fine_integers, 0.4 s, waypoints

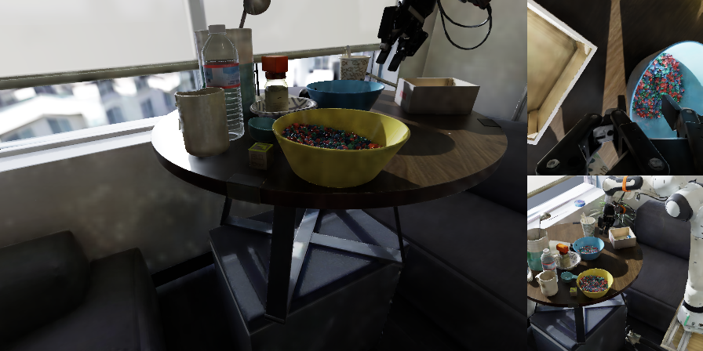R 584 -110 111, 10 41 -91, 17 89 42, 44. Camera 232 497 177, 72 -50 -48, -59 -81 -4
58445,-11023,11125,2842,29922,6505,4436

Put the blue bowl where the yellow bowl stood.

60698,-12453,10370,2889,30115,6917,4437
